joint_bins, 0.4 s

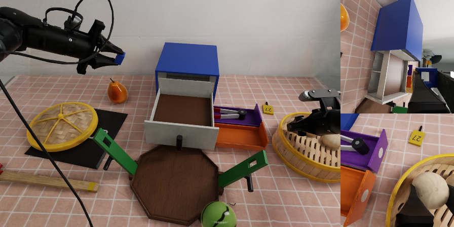R joints -15 104 -58 53 20 -69, 441 -361 74, 63 9 -77, 13 -99 -2, 42. L joints 5 118 -112 -59 65 2, 525 173 257, 47 -73 -49, 6 -53 85, 28. Camera 15 33 510, 74 -1 -67, -1 -100 1

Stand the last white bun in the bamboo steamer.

128 133 130 149 126 106 147 128 128 128 128 128 128 57
